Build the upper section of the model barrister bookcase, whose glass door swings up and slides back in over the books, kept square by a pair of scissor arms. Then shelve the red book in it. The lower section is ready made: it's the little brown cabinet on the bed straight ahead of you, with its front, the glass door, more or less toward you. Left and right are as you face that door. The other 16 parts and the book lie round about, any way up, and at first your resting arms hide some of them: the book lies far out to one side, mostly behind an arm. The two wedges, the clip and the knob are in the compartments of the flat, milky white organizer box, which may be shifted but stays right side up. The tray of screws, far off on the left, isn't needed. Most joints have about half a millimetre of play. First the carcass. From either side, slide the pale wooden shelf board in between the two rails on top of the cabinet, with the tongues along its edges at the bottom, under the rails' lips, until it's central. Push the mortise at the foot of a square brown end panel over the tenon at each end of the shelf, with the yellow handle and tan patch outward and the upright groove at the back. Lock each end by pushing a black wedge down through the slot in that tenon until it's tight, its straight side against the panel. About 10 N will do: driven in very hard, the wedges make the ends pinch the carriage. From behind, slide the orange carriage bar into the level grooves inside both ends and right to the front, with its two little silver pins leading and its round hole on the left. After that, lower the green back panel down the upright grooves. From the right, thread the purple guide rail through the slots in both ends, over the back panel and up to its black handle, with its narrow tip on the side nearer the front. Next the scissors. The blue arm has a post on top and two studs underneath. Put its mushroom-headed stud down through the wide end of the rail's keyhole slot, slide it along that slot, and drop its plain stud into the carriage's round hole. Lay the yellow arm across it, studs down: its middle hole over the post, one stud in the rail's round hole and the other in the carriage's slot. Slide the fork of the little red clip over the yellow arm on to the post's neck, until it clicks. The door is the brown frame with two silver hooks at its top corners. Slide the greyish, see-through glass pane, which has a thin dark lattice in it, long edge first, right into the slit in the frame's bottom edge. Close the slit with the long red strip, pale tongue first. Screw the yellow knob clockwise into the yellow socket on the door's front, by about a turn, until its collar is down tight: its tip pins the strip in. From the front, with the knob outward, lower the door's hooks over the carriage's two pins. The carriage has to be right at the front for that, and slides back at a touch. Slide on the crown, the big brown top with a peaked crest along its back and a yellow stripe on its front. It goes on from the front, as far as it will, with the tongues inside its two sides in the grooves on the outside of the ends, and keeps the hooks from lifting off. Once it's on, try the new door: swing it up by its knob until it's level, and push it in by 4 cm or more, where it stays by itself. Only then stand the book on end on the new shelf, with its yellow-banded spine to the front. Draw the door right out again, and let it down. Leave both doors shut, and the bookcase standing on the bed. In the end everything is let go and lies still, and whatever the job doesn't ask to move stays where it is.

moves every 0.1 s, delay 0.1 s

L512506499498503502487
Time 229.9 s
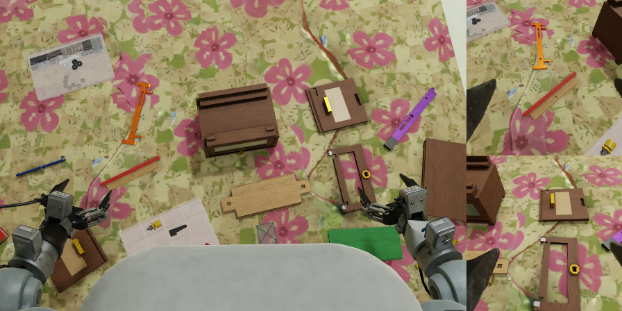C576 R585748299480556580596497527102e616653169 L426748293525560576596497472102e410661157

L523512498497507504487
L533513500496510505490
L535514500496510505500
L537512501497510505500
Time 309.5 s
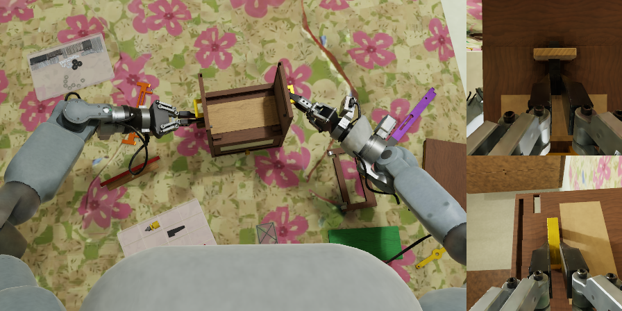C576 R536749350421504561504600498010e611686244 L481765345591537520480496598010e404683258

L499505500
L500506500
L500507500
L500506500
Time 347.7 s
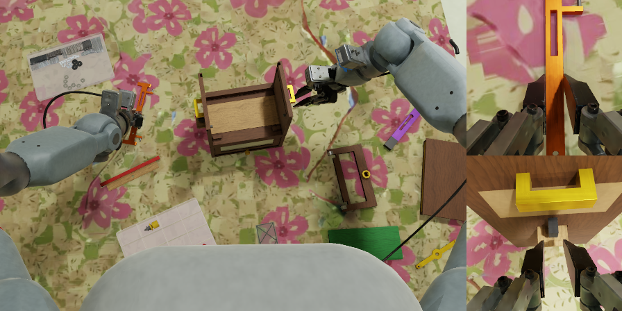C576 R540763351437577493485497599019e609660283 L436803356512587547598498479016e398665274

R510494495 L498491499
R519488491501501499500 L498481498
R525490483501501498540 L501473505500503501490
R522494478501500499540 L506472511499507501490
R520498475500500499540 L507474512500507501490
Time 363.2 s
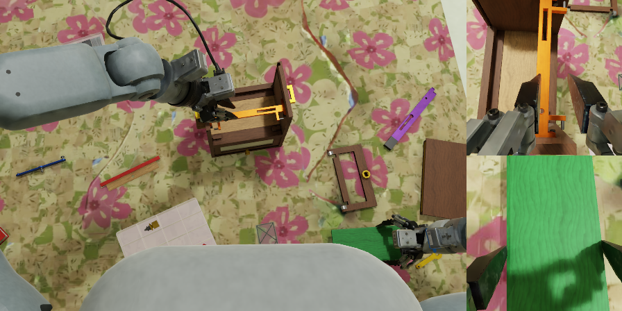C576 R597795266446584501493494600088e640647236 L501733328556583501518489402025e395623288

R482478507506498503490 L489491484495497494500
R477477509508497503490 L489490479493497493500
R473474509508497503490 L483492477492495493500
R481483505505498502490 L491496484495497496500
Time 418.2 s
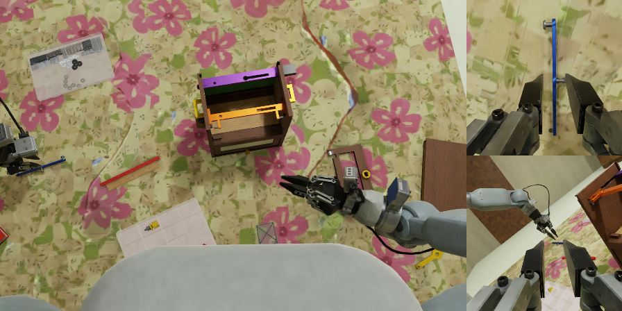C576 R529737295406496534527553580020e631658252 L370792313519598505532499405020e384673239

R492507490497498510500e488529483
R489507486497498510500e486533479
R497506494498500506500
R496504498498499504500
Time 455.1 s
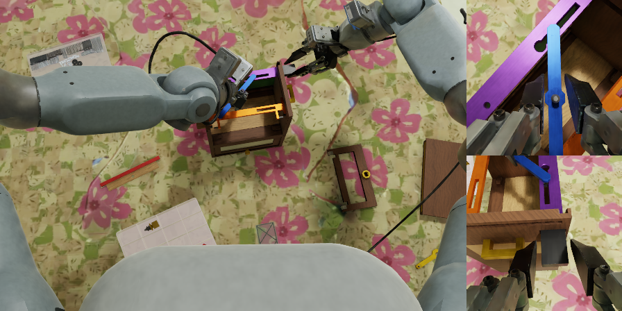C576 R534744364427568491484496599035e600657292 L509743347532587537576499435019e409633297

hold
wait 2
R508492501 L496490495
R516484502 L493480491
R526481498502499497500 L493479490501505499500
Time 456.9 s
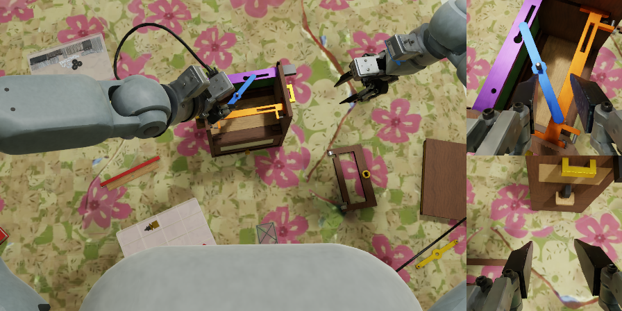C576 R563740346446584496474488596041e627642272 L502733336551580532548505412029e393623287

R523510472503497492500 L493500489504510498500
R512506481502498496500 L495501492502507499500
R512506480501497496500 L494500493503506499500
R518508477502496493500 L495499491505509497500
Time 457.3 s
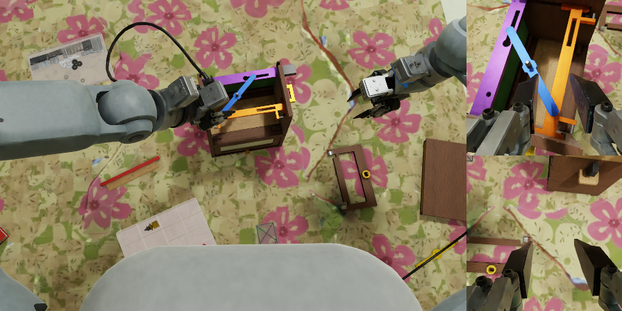C576 R571743338454589498470487594041e632639265 L501733333557577530537509407029e390622284

R523510471502496492500 L493501488505510497500
R511506480502497495500 L494502492503506499500
R511507480501498495500 L494501494504506499500
R516509477502497494500 L495499492506509497500
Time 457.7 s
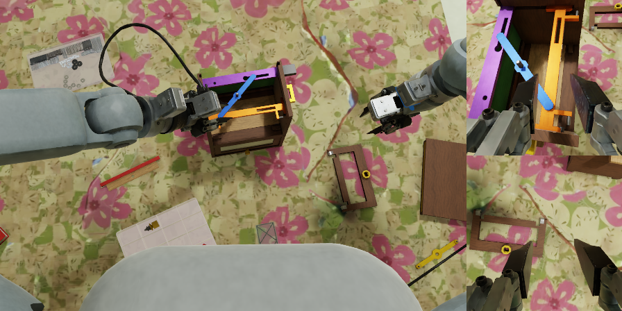C576 R579747330463593499464487593041e636636259 L499733329563572528525515404029e387622281

R522512471502496492500 L492501490506509497500e489505488
R512508480501497495500 L493502494503505499500e492505491
R510507480500497496500 L495502493503505498500
R517509477501496493500 L496500491506509497500
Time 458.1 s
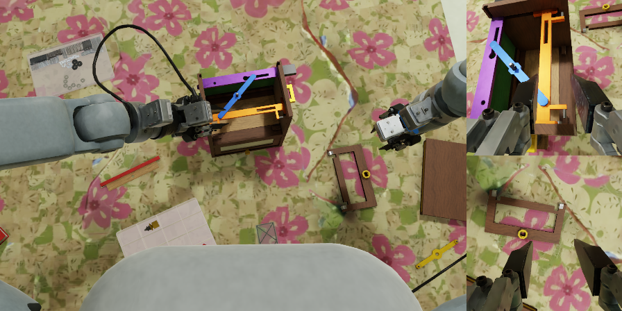C576 R586750322472596500459488590041e639634253 L497732326569568526515521403029e384622277

R522513470501496492500 L492504489506509498500
R510508480500497496500 L493504493503505499500
R511508480500498495500 L494503493504505498500
R517510477501497493500e504499484 L494502490507508497500
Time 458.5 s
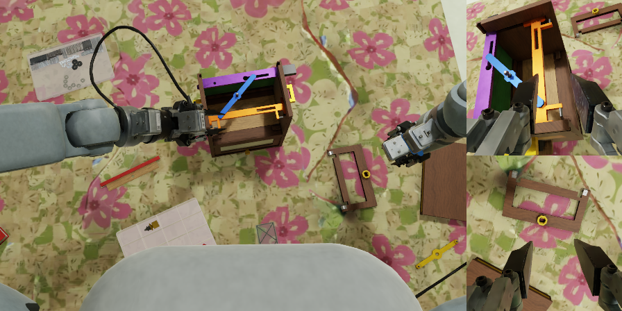C576 R594754314481598500454491588041e641632248 L496732323574563523505529404029e383623275

R520513469500496492500e504498482 L492504488507509497500
R511508480500497495500 L494504494503505498500
R510508482500498497500 L493504495504504498500
R516511477501498497500 L494502491507507497500
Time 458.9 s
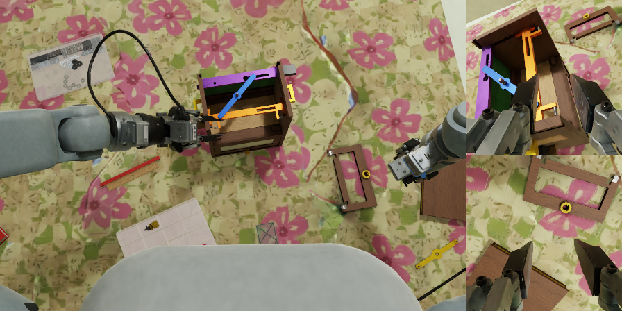C576 R601758305490600501449494586041e642631243 L494733320579558520496538407029e381624274

R522514469500498496500 L492504489507508497500
R512509479499499497500 L494504494504504498500e496507493
R511509481 L493504494504504498500e495509492
R516512478 L494502491507507496500
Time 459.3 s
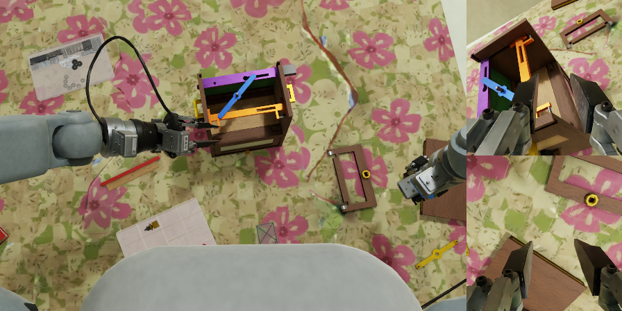C576 R608762297495600502447496585041e643629238 L492733317583553517489546412029e380626272

R523515469 L493502492508507495500
R516510479 L494503495505504497500
R515510480 L494503495505504498500
R517513478 L495502492507506496500
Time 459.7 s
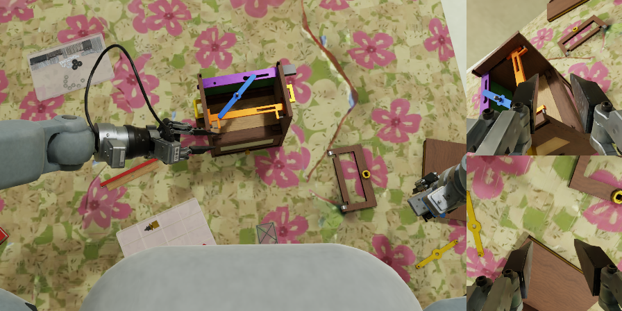C576 R614767289495600501447496585041e644627234 L490734314587547514483555418029e379629270

R524516469 L493503491508506495500
R516510480 L494504495505504498500
R515511481 L494503496505503498500
R517514479 L494501493508506495500e497513492
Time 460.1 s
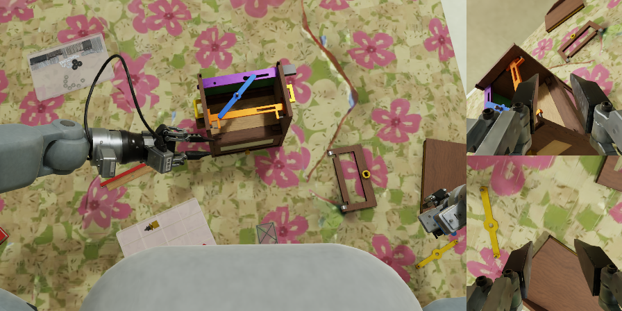C576 R621771281495600501447496585041e644625232 L489735311590542511480564426029e379632269

R524518469 L492504490508506495500e498515492
R517511479 L494504496505502497500
R515512481 L495503495505503497500
R517516479 L494502492508505495500
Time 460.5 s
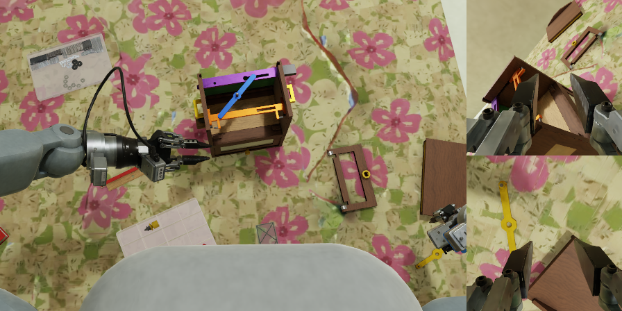C576 R628777273495600501447496585041e644624231 L487735308593535508478573435029e378636267

R522520470 L493504492509506495500
R515513480 L495504495505503497500
R512517484 L496504496505503496500
R511524485 L496503492508505495500e506507506
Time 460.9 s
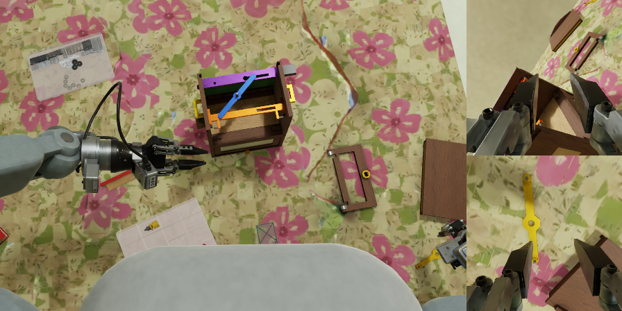C576 R634783265495600501448496585041e644626231 L485736306596529505479581445029e379640266

R514526479 L494505492508504495500e508506509
R513518484 L495505494505503497500
R507508492 L493507492508505495500
R503502498e500503496 L493507486513507492500
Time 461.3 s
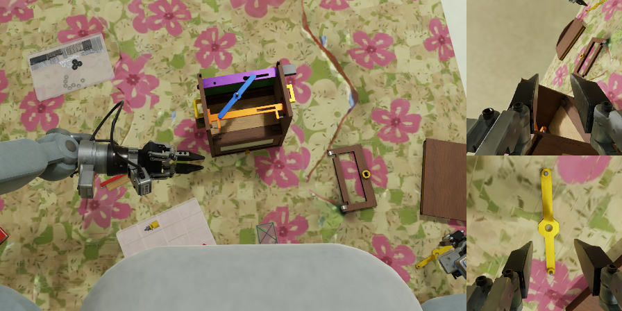C576 R638791260495600501447496585041e644630234 L484737303598521501482588456029e381642268

Re500502495 L494508492508503495500
L496507495506502496500e512506513
R503499498 L497506493509504494500e515508516
R502499498 L496509490508505495500
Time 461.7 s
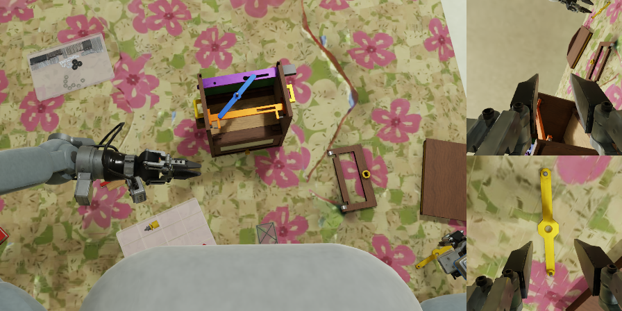C576 R638791260494600502447496585041e644631233 L483738300599512498488595470029e384647270

R502500499 L495508495505502498500
L500506496504502498500
L504503497506502496500
L506505497506502495500
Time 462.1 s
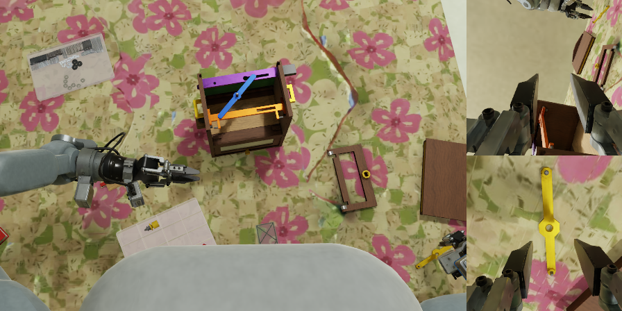C576 R638791260495600501448496585041e644631233 L483740299600507494492598480029e388651273

L505505498506503495500
L505505498505502496500
L502503500503501498500
L500502499
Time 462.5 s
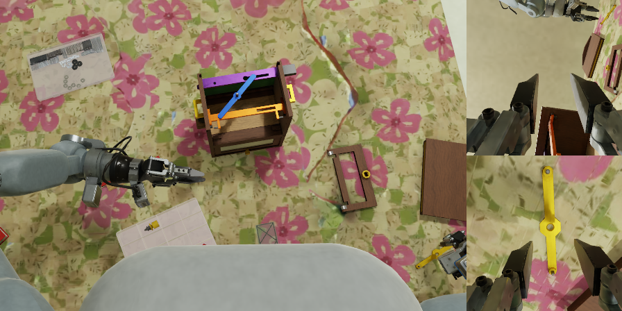C576 R638791260495600501448496585041e644631233 L485742298600502492497599488029e392656275

hold
hold
hold
R499508499
R499515498
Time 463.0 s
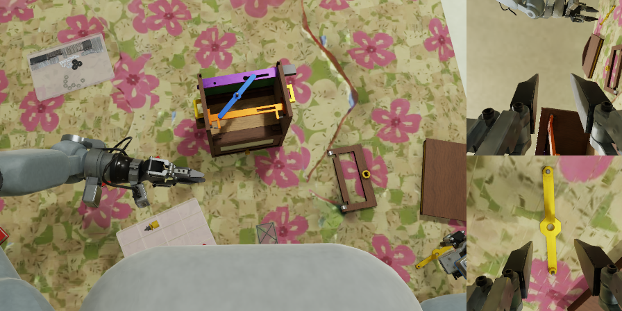C576 R639792260495600501447496585041e644631233 L485742298600502491497599488029e393657275

R499515499
R501512499
R501510500
R500509499
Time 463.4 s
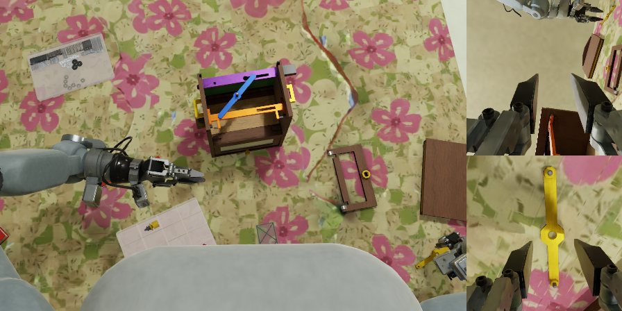C576 R638797259495600501447497585041e643636235 L485742298600501491497599488029e393657275

R500508500
R501507500
R500507500
R500507500
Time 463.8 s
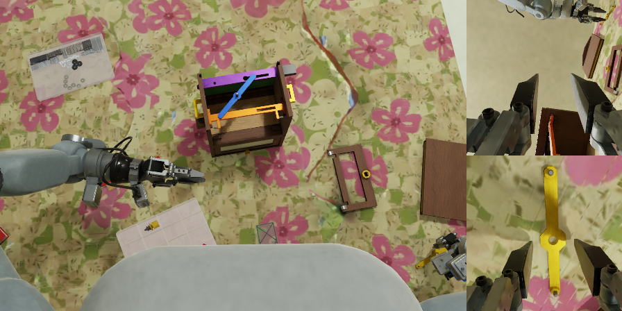C576 R638800259495600501447497585041e642638237 L485742298600501491498599488029e393657275

R500506500
R500503501
hold
hold
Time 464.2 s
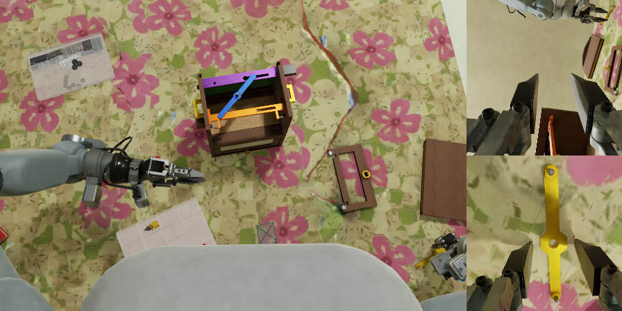C576 R638802259495600501447497585041e641640237 L485742298600501491498599488029e393657275

hold
R500500500500500501460
R500500500500500501460
R500501500500500500470
R499501501501500500475
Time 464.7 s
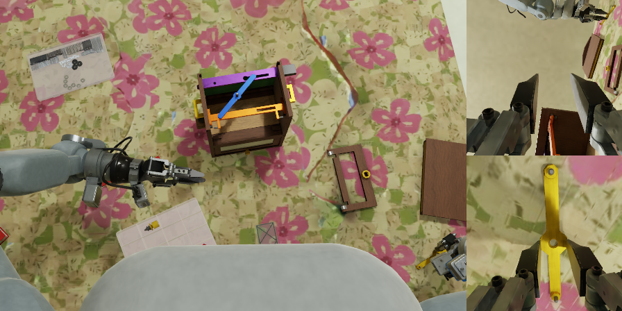C576 R639802259495600500447497585026e642640237 L485742298600501491498599488029e393657275

R499500501501500500475
R499500501501500500475
R499490501 L512500498
R499480501 L524499496
R492471503501498504490 L520497497
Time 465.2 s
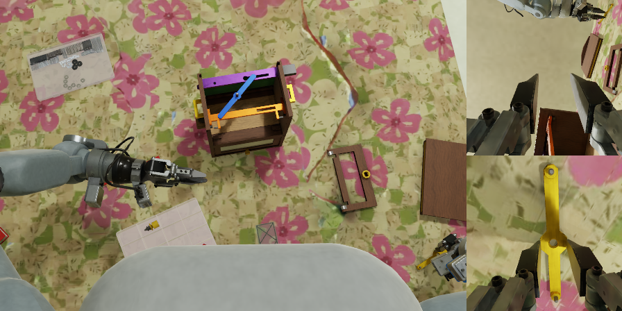C576 R639799258495600501447497585026e642638236 L488742298600502491497599488029e393657275

R483468507502496509490 L508497499
R487479507502497506490
R484483510503497506490
R472480510503495510490 Le496501495
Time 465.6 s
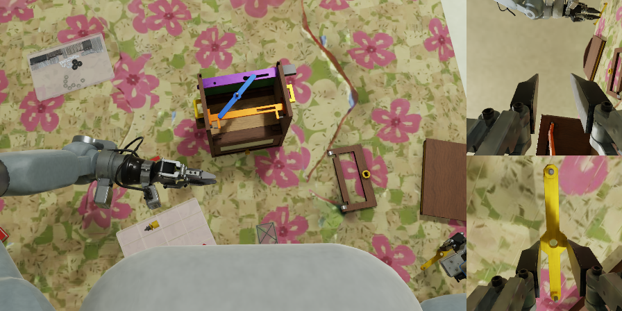C576 R635790259487599501444492582026e644629232 L492742297600501491498599488029e394657276

R471477512503495511490 Le496501495
R469479513503495511490
R467480513504494511490
R467480513504494511490
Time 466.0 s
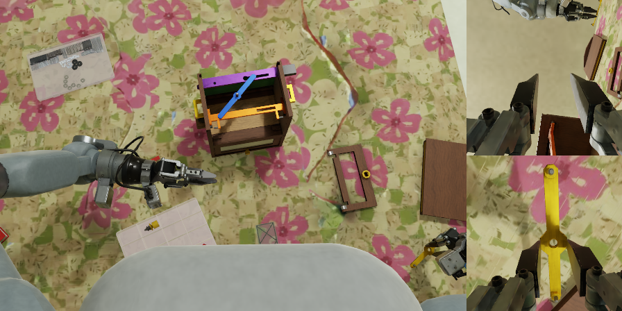C576 R623782262472596501439481577026e644625230 L492742298600501491498599488029e393658275

R466481512504495511490
R466481513504495511490
R466482511504495511490
R467482513504495511490
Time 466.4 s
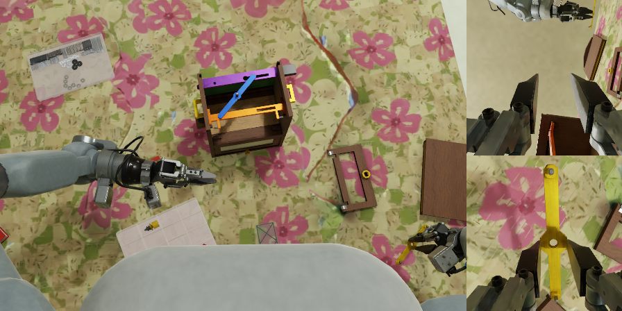C576 R610775265457590502437469571026e645623229 L492742298600501491498599488029e393658274

R466483512504495511490
R465483513505495511490
R464483512504494512490
R463483512504494512490
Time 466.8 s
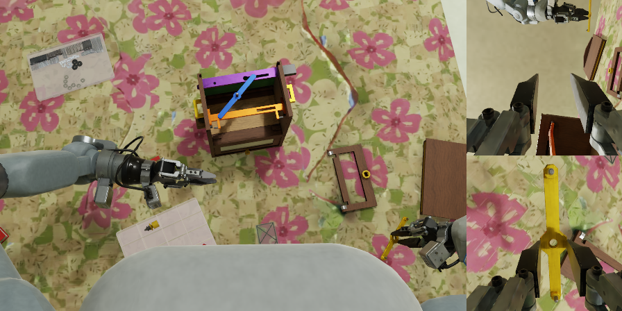C576 R597768267444583501437456564026e645623229 L492742298600501491498599488029e393658274

R465484514505495511490
R465485512504495511490
R464484511504495511490
R465484512505496511490
